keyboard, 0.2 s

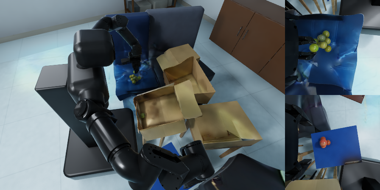R 210 911 146, 0 100 0, -30 0 95, 105. L -66 1038 1063, -2 100 2, -26 -2 97, 33. Camera 1126, 0 80 60, 100 0 0

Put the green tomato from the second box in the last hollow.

L> d12 f5 s19 q7 l1 x4
